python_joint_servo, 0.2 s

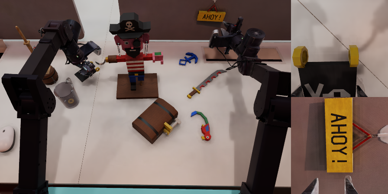R joints -9 137 104 32 -22 -89, 687 -340 161, 97 25 -7, 7 -1 100, 28. L joints -3 144 142 -77 5 41, 521 260 58, 14 -11 -98, -70 -72 -2, 56. Camera -21 -14 690, 54 2 -84, 2 -100 -1
right.servo_j([-0.155, 2.395, 1.815, 0.559, -0.389, -1.556])
right.gripper.move(0.028)
left.servo_j([-0.052, 2.508, 2.483, -1.350, 0.088, 0.717])
left.gripper.move(0.056)

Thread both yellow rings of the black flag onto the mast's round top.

right.servo_j([-0.149, 2.261, 1.620, 0.514, -0.376, -1.471])
right.gripper.move(0.027)
left.servo_j([-0.040, 2.466, 2.466, -1.284, 0.013, 0.583])
left.gripper.move(0.015)
